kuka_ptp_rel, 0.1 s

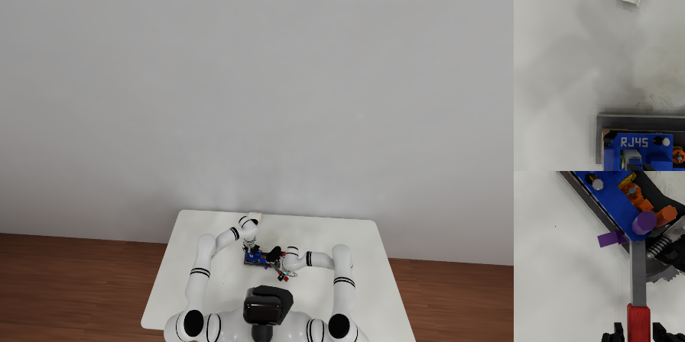R joints 65 91 -157 -88 -111 -65 213, 277 -112 73, 2 1 -100, 73 -69 1, 36. L joints -81 -99 143 47 92 76 134, 380 72 129, -9 1 -100, -6 -100 -1, 11. Camera -51 22 1338, 66 3 -75, 4 -100 0

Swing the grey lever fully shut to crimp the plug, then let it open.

R: PTP_REL {A1 0.00, A2 0.12, A3 0.03, A4 0.36, A5 0.11, A6 0.01, A7 -0.17}
R: GRIP(27.2)
L: GRIP(0.0)
